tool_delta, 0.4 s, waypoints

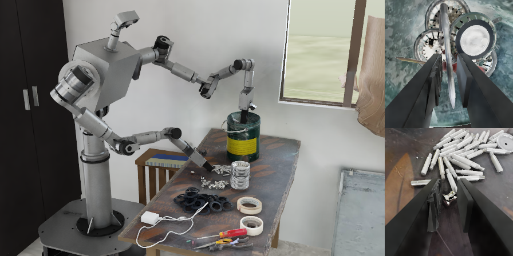R 81 906 1918, 66 70 25, 35 0 -93, 19. L 266 721 2091, -6 100 2, -34 0 -94, 18. Camera 928, 0 34 94, 100 0 0

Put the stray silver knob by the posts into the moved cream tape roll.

R509504489500500500483 L499501485500500500501
